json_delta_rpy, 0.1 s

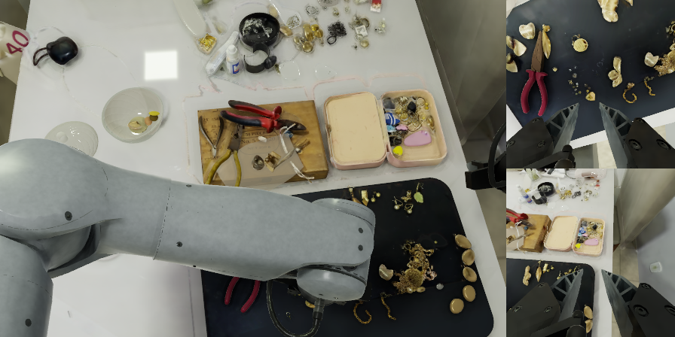R 406 -394 134, 56 7 -83, 12 -99 -1, 28. L 235 -112 54, 0 0 -100, -30 -95 0, 32. Camera 99 -6 830, 43 -4 -90, -8 -100 0

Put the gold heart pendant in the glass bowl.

{"left": {"position": {"x": -0.5, "y": 0.5, "z": -1.6}, "rotation": {"roll": 0.1, "pitch": 0.1, "yaw": 0.0}, "grip": 0.38}}
